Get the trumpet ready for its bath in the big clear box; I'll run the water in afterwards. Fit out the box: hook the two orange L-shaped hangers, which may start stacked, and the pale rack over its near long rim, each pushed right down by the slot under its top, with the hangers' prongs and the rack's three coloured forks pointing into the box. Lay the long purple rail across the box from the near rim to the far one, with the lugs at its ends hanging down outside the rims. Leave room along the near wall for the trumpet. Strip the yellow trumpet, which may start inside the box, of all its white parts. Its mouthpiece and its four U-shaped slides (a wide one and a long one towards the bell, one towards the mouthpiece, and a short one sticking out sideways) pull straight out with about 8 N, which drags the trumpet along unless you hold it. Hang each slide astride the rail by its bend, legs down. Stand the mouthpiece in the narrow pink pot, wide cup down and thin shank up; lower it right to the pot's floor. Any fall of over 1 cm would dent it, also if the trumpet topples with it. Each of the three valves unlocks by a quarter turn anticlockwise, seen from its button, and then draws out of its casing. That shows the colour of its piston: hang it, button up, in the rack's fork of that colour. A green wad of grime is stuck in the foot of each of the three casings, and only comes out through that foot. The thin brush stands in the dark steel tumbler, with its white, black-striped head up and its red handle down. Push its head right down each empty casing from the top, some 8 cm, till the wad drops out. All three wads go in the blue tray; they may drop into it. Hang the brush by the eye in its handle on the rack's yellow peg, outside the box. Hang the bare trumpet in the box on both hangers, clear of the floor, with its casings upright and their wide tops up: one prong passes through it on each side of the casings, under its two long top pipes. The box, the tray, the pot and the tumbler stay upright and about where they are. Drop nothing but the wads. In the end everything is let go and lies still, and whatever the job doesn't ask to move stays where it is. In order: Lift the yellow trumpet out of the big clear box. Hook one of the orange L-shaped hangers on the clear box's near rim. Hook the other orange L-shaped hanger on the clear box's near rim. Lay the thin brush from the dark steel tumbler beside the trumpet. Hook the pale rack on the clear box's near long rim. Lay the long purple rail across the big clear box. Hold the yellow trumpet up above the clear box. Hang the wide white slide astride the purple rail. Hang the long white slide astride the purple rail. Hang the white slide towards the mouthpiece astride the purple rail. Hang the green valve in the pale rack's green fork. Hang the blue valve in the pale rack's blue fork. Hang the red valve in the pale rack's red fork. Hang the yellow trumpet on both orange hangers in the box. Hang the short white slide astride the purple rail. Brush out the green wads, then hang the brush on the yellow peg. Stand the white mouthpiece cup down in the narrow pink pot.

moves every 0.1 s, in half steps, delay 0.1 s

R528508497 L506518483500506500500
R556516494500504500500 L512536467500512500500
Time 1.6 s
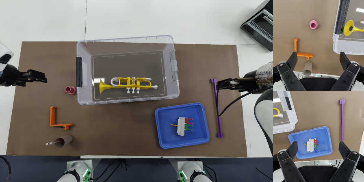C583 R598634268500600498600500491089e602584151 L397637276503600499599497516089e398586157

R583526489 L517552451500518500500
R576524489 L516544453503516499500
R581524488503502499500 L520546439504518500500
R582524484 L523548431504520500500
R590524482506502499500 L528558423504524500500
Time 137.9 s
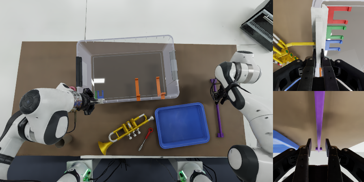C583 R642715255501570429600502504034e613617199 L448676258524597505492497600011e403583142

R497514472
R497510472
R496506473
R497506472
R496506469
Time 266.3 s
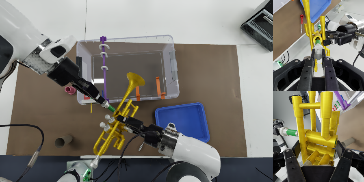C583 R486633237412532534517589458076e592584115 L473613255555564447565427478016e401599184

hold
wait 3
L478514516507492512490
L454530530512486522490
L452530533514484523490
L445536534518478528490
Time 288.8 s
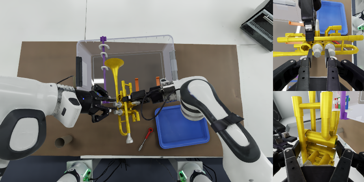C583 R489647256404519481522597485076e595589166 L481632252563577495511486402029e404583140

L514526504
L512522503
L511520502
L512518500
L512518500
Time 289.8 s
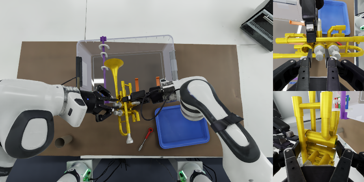C583 R489647256404519481522597485076e595589166 L483636253563578497512486402029e404583140

R502500504 L500494500
R502500504 L500494500
L500494500
L500494500
L498496499
L498496499
L499496497
L499496497
L499496497
L499496497
hold
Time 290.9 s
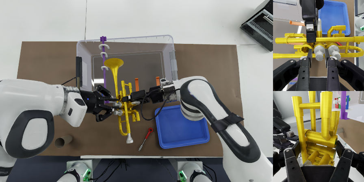C583 R489647256404518481521597486076e595589166 L483635253563577497513486402029e404583140

hold
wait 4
L499500497499500502471
L499500497499500502471
L499500497499500502472
R497500498 L496500502500498500484
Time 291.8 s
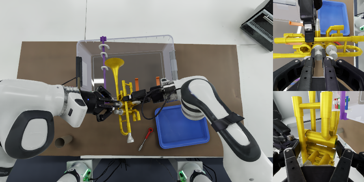C583 R490647257404518481521597485076e595589166 L484635252563577497512486402016e404583140

R497500498 L496500502500498500484
R497500498 L496500502500498500484
R497500498 L496500502
R497500498 L496500502
R497500498 L496500502
R497500498 L496500502
R497500498 L496500502473466502490
R497500498 L496500502446432503490
R497500498 L497500501424406503490
L497502501416396505490
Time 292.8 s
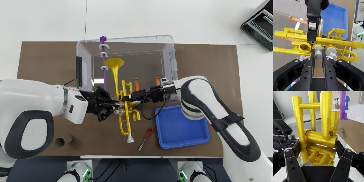C583 R489647257404518481521597485076e595589166 L484635253563577497531471409016e404583140

L497502501414392504490
L499502502411390505490
L499502502411390505490
L500502500411390502490
L500502500438422500490
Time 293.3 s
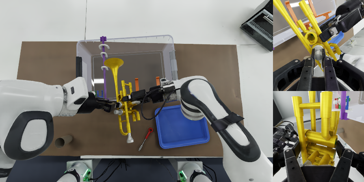C583 R489647257404518481521597486076e595589166 L483635253563578497576439478016e404583140

L500502500464456501490
L501502498484480499490
L501502498493492500490
L494494498496496500490
L487486499
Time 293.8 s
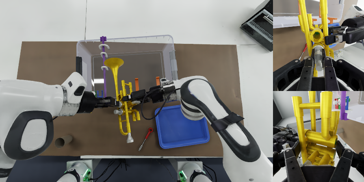C583 R489647257404518481521597486076e595589166 L483635253563578497578438510016e405583139

L481476500
L478470500
L477468502
L477468502
L477468502
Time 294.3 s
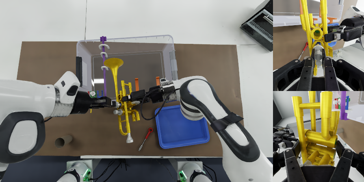C583 R489647256404519481521597486076e595589166 L479631253563578497577438511016e404583138

L476468504
L478470505
L481474504
L482478505
L488486504
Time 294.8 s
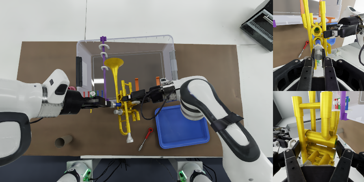C583 R489647257404519481521597486076e595589166 L476626253563577497577437511016e404583138

L488488507
L487488506
L484488506
L483488508
L486492507
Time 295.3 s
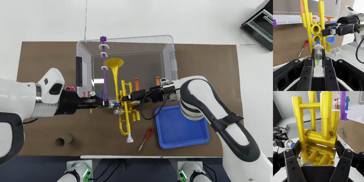C583 R489647257404519481521597486076e595589166 L474623252564577497577437511016e404583137

L488496507
L491500506
L493502507
L493502507
L494504506
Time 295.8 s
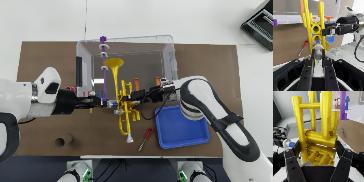C583 R489647257404519481521597486076e595589166 L473622253564577497577437512016e404583137

L497504505
L500504504
L501502506
L502502504
L502502504
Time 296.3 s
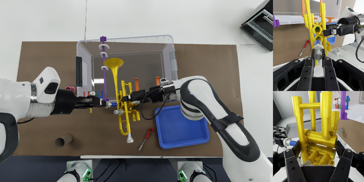C583 R489647256404518481521597486076e595589166 L472622253563578497577438512016e404583138

L504502505
L504502505
L502502504
hold
hold
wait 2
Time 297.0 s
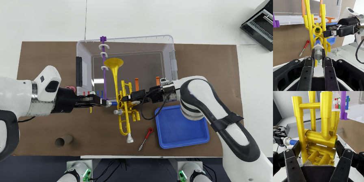C583 R489647256404518481521597486076e595589166 L472622254563578497577438512016e404583139

hold
L477516509500498512490
L454534520499498523490
L444540528498498529490
L444550535498498532490
L448560540498498537490
L460556536498500532490
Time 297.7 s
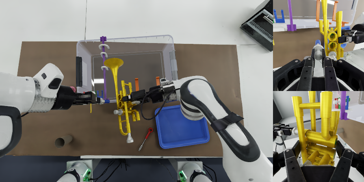C583 R489647256404518481521597486076e595589166 L464629257549587498587452512016e404583142

L468562534499500531490
L470568535501502532490
L474566533502502530490
L479574536505502532490
L484580540507502530490
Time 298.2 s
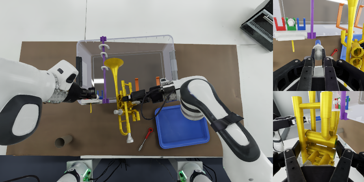C583 R489647256404518481521597485076e595589166 L455643263525597496596475511016e405584149

L487582539508504529490
L493564529506504520490
L495558523506504516490
L495552518507502514490
L496548514509502513490
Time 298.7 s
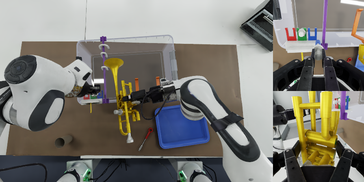C583 R489647256404518481521597485076e595589166 L452654268511599498599489509016e406585155

L499546509507502512490
L501542506506502509490
L501536506506502509490
L501532506505502508490
L502530504506502506490
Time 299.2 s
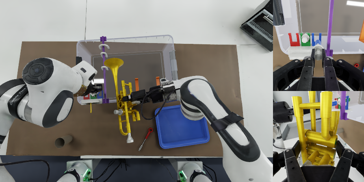C583 R489647256404518481521597485076e595589166 L451660270504600499600496508016e406586157

L502530504506502506490
L502530504506502506490
L503526502504502505490
L506520502
L507514500
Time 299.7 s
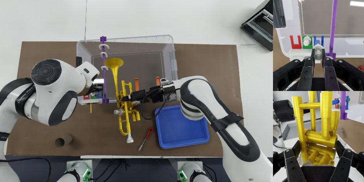C583 R489647256404518481521597485076e595589166 L450664271501600500600499507016e406586158

L507512500
L507510500
L507510500
L506510499
L502508497
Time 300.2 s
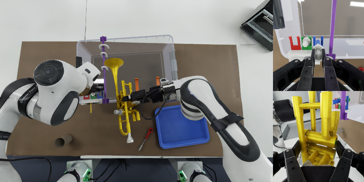C583 R489647256404518481521597485076e595589166 L451665271500600501600499506016e407586159

L499504497
L497500498
L497496498
L497494498
L497494498
L497494498
L497494498
L498496496
L498496496
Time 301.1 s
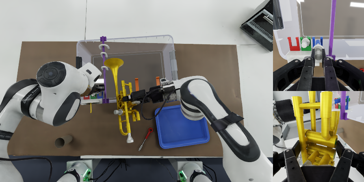C583 R489647256404518481521597485076e595589166 L451666271500600501600500507016e407586158

L499498497
L499500497
L499502497
L499502497
L499502497
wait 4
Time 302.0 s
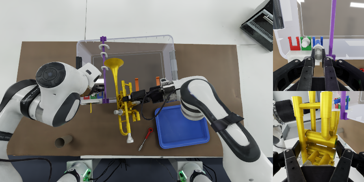C583 R489647256404518481521597486076e595589166 L451665271500600502600500507016e407586158

L498506499
L497510498
L497514498
L497512501
L499508502
L500504504
L501500506
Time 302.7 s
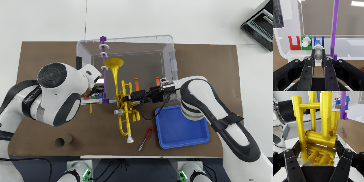C583 R489647256404518481521597486076e595589166 L450667270500600500600500507016e407586158

L501500506
L501500506
L502500504
hold
hold
L500506500
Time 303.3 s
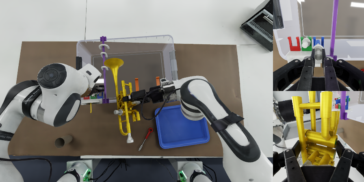C583 R489647256404518481521597486076e595589166 L450667271500600502600500507016e407586158

L500512500
L500514500
L500516500
L500518500
L499516502
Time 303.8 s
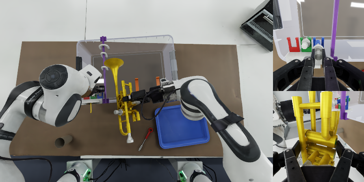C583 R489647256404518481521597486076e595589166 L450669271500600502600500507016e407586158

L501518503
L501518503
L500522500
L498524499
L500524500
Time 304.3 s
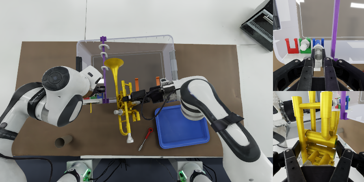C583 R489647256404518481521597486076e595589166 L450672271500600502600500507016e407586158

L500524500
L499524502
L499522502
L499524502
L499526502
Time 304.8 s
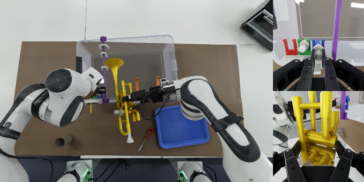C583 R489647256404518481521597486076e595589166 L450675270500600502600499507016e407586158

L501528503
L501526503
L500526504
L500526504
L500528504
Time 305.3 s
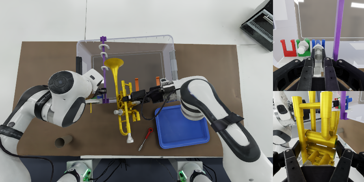C583 R489647256404518481521597486076e595589166 L450678270500600503600499506016e407586158

L500528504
L500522507
L500518507
L500514507
L500514507
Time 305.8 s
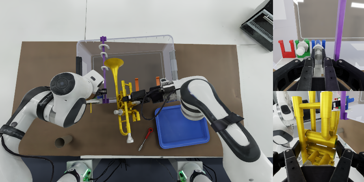C583 R489647256404518481521597486076e595589166 L450680269501600503600499506016e407586158

L500514507
L500514507
L500512507
L499510509
L499504509
L499500509
L500498507
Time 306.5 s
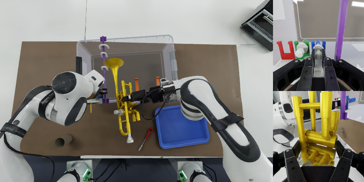C583 R489647256404518481521597486076e595589166 L450682270500600502600499506016e407587159

L501498506
hold
hold
hold
hold
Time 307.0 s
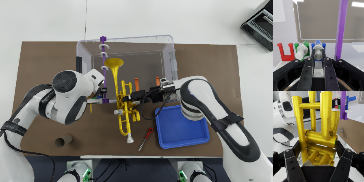C583 R489647256404518481521597486076e595589166 L450682271500600502600500506016e407587160

hold
hold
hold
hold
hold
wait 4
